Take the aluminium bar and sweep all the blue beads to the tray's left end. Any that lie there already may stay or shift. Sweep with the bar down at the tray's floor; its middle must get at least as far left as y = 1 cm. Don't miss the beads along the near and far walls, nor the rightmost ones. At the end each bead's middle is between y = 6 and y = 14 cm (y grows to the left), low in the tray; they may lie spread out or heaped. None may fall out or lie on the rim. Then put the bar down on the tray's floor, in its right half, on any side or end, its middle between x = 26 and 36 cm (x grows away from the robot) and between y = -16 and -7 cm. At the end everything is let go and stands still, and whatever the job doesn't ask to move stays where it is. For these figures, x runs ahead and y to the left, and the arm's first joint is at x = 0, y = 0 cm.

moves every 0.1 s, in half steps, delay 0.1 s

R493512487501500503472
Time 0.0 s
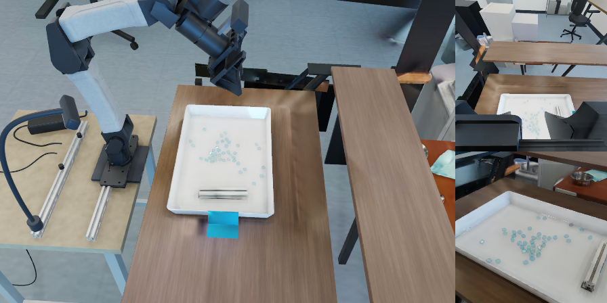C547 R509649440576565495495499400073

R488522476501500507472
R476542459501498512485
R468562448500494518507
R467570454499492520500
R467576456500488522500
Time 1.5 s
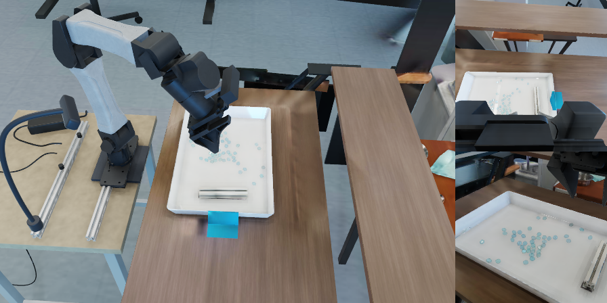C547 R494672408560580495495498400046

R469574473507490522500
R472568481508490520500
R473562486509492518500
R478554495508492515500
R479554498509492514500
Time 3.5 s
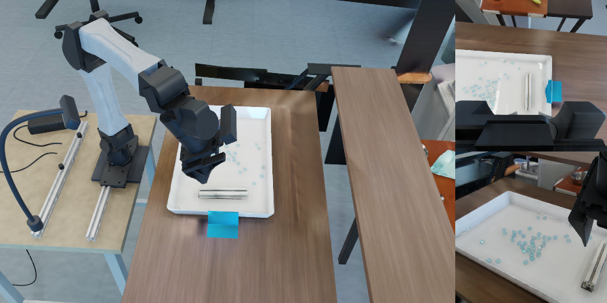C547 R488685400548587501501501400046

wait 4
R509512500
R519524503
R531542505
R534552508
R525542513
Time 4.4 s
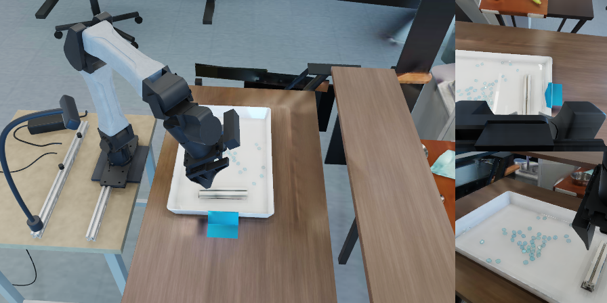C547 R492691399550587501502501400046

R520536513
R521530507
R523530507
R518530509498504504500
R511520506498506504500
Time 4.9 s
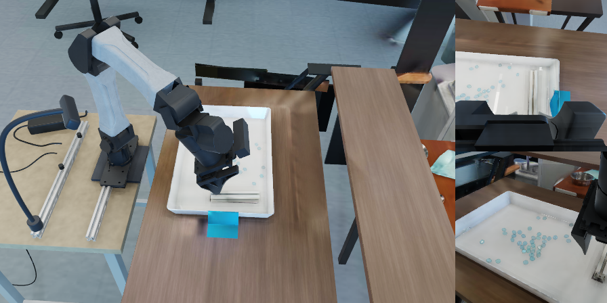C547 R496696400549587502502501400046

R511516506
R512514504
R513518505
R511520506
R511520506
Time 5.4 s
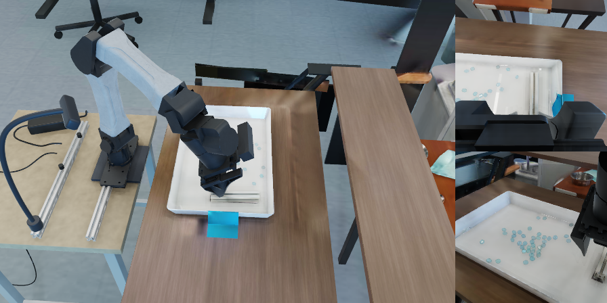C547 R498700401549587502501501400046

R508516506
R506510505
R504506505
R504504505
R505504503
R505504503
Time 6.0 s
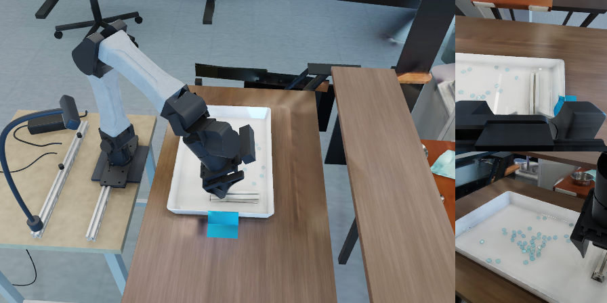C547 R498701401549587501501501400046

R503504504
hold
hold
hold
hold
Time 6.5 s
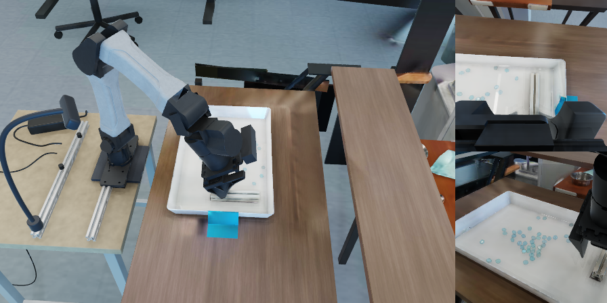C547 R499702401548588500499501400046

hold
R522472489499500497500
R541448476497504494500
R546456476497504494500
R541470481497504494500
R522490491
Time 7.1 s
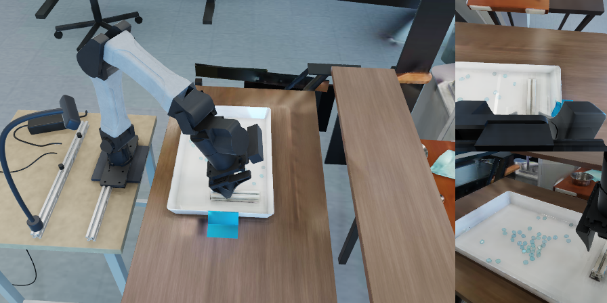C547 R503699400548588500498501400046

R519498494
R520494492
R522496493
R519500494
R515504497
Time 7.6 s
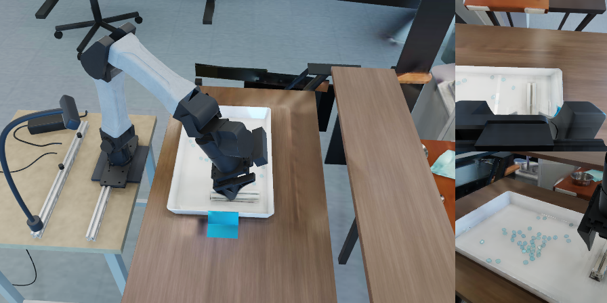C547 R505701400548588500497501400046

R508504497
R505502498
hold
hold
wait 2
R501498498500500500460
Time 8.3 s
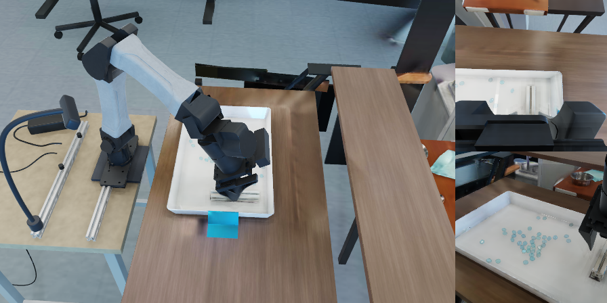C547 R506702399548588499497501400046

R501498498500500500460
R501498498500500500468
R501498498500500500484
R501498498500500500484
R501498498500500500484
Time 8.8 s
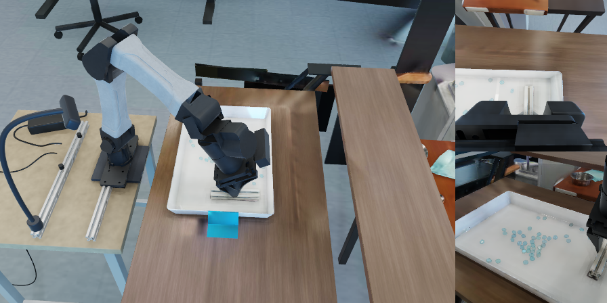C547 R506702399548588499497501400017

R477496518
R457494536
R446494544
R438496556500504500490
R438496560
R454496546
R455500544
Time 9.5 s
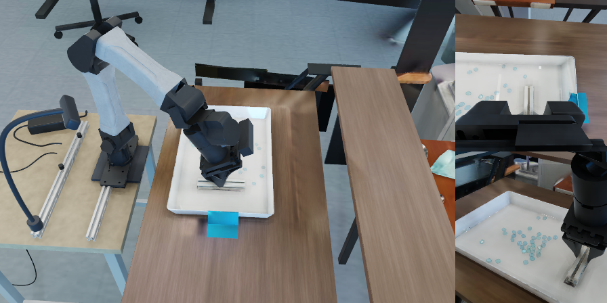C547 R497702408548588499497501400017

R448504548501506498490
R438510560
R438516563502506501490
R452520558501506503490
R464524556503506504490
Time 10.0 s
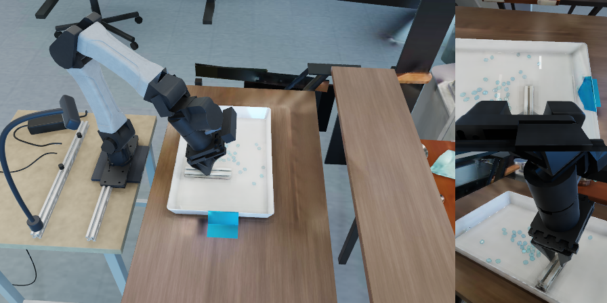C547 R488702418550587498496499400017

R476524560504506505490
R479524566505508507490
R480524573507506508490
R480524573507508508490
R483520572507508508490
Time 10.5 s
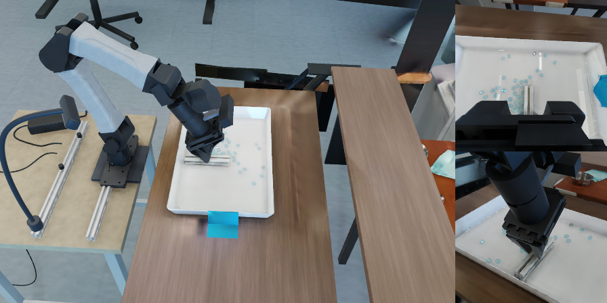C547 R488702431551586496496498400017

R487518572505508507490
R492514572506508505490
R496510570506508505490
R494510569506510505490
R494508569503508506490
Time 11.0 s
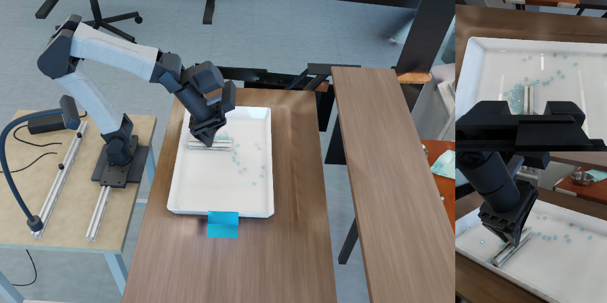C547 R489702445551586496496498400017

R493508571505506507490
R493506571503506506490
R497498555504504505490
R499492542507502504490
R506470519506500501490
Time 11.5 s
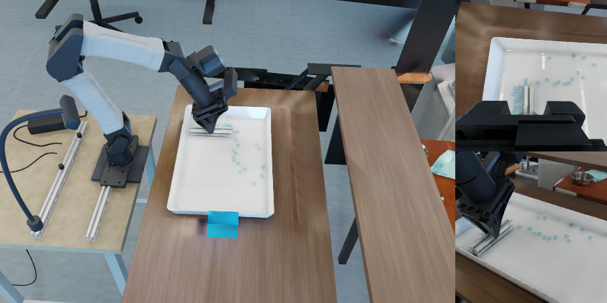C547 R490702456549587496496497400017

R514446507506496501490
R530432493506496497490
R548424482506498492490
R546436472503500490490
R540446471502500492490
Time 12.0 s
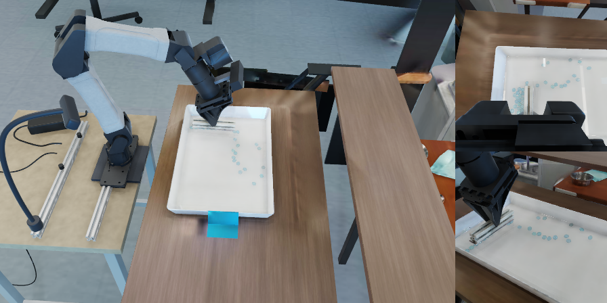C547 R494694455546589496494498400017

R525462482501498494490
R518472491503496495490
R510478498503496495490
R509480500503496495490
R510478498503496495490
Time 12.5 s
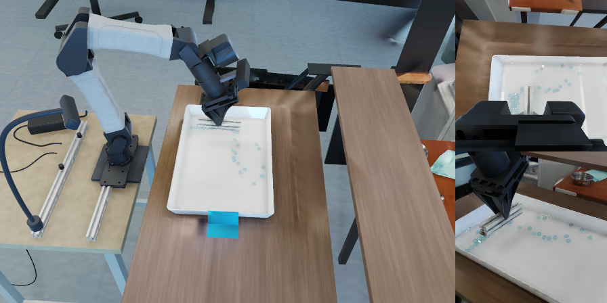C547 R496692453546589495494498400017

R510478498503496495490
R507482499503498495490
R504490500
R500494500
R500494500
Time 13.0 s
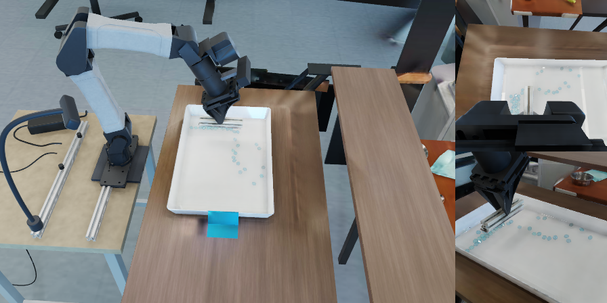C547 R497690453547588497495499400017

R500494500
R500494500
R500494500
R500496500
R500496500
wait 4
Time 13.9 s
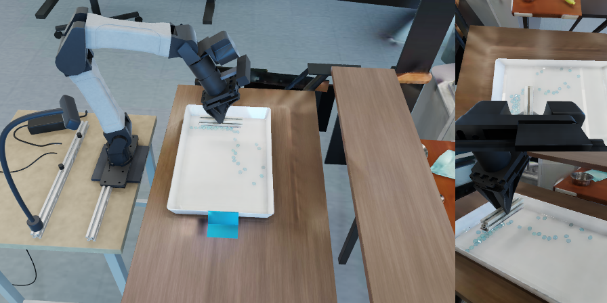C547 R497689453548588497495499400017

hold
R510510480499498502490
R520518461498494504490
R528520438498494504490
R530524428498492504490
R527524426499490506490
R527522426500488504490
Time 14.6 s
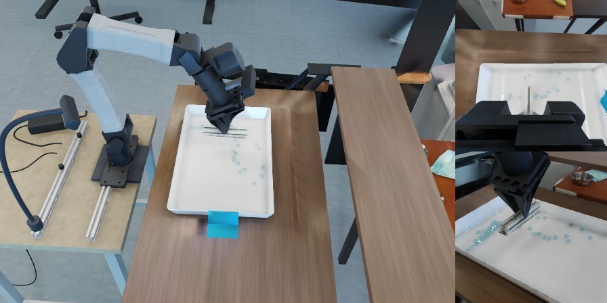C547 R500690441548588496492499400017

R529522427500488504490
R528522424501488503490
R521520450501488503490
R519520449501488503490
R523522442503490504490
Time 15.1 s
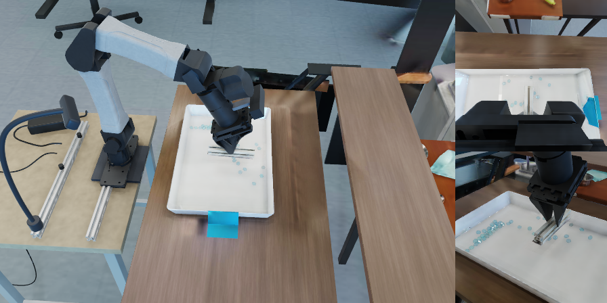C547 R504692426547588496493499400017

R526524423503492504490
R523528417502494505490
R521530421503492504490
R519528429503492504490
R509542444505492507490
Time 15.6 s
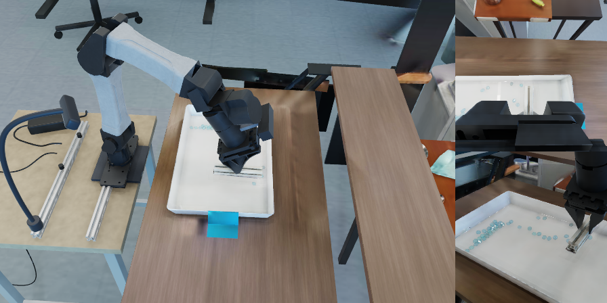C547 R509694408547588496492500400017

R502556456507492508490
R492570480507496508490
R486576497503498506490
R482568522502500505490
R469564543504502509490
